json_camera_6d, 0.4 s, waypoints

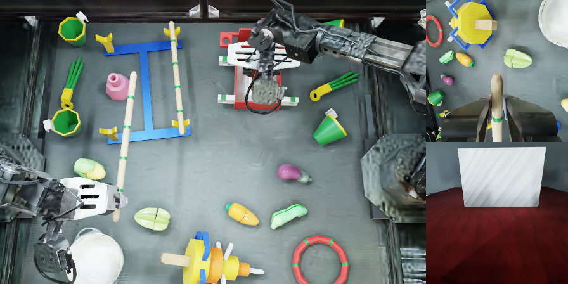R 105 -162 905, -2 24 97, 100 5 1, 26. L -170 108 698, 47 26 84, -88 7 47, 9. Camera 908, 0 -26 -97
{"right": {"position": [0.105, -0.162, 0.905], "rotation": [0.041, -0.971, 0.236, 0.999, 0.045, 0.014], "gripper": 0.026}, "left": {"position": [-0.170, 0.108, 0.698], "rotation": [-0.059, 0.964, -0.259, -0.879, 0.073, 0.471], "gripper": 0.009}}

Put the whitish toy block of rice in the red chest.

{"right": {"position": [0.109, -0.156, 0.922], "rotation": [0.036, -0.969, 0.245, 0.999, 0.036, -0.003], "gripper": 0.000}, "left": {"position": [-0.170, 0.108, 0.698], "rotation": [-0.057, 0.964, -0.260, -0.879, 0.075, 0.472], "gripper": 0.000}}
